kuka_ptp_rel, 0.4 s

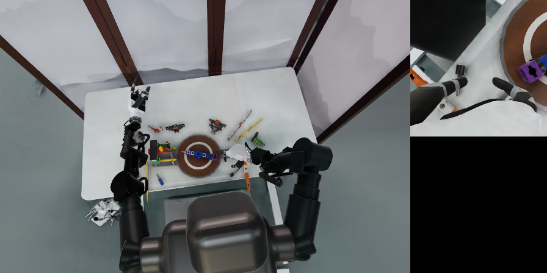R joints 98 -22 -55 99 -45 -29 3, 342 -101 76, -34 29 -89, 73 68 -6, 32, tips -31 129 184, -36 176 192, -34 130 137, -57 133 135, -75 133 133. L joints -62 6 -39 -13 -14 -13 -12, 678 258 292, 57 -42 71, 79 52 -32, 92, tips 55 103 187, 57 208 184, 48 129 136, 70 130 131, 89 132 128. Camera 40 19 1244, 36 -2 -93, -8 -100 -2

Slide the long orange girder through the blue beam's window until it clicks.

R: PTP_REL {A1 -2.20, A2 -4.71, A3 -0.49, A4 -0.59, A5 -11.44, A6 0.34, A7 3.47}
R: GRIP(29.7)
